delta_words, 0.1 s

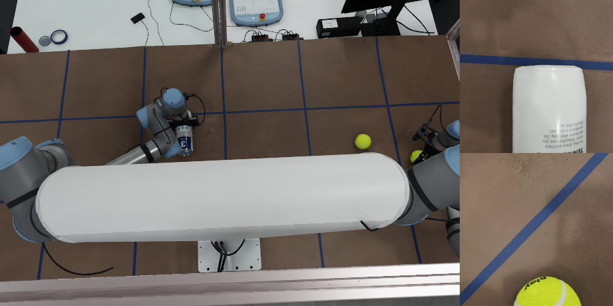R 831 1544 527, 0 100 0, 68 0 74, 87. L -236 1540 667, 1 100 0, 99 0 10, 87. Camera 1587, -1 94 33, 100 2 0

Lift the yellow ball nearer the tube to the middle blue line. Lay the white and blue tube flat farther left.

R right 1 down 16 near 1 tipaway 0 L down 15 away 1
